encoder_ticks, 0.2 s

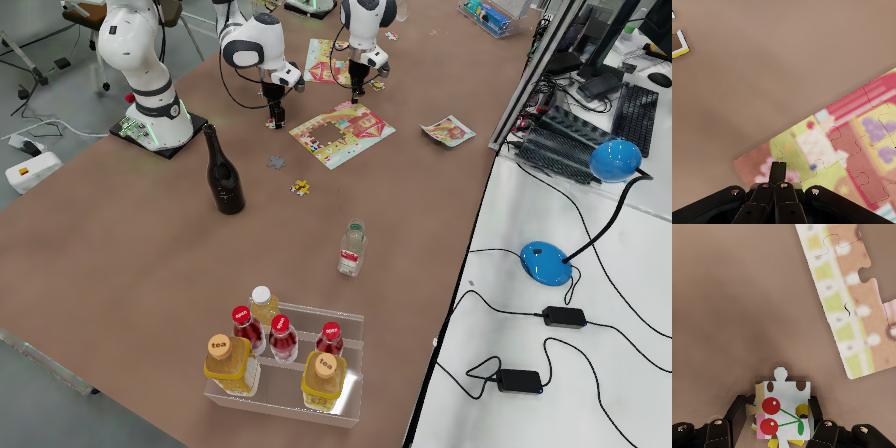R joints 32 8 9 -164 -2 174 -5, 254 -291 12, -1 0 -100, 75 -66 -1, 56. L joints -56 55 3 -73 -3 127 -88, 456 -60 26, -1 1 -100, 61 -79 -1, 0. Camera 851 -1140 873, -20 53 -82, 90 44 6
2411,2139,2154,181,2026,4022,1990,56,1416,2669,2088,1212,2016,3495,1044,0

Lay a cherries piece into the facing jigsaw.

2396,2111,2176,175,2047,4001,1974,16,1417,2675,2087,1213,2016,3501,1045,0
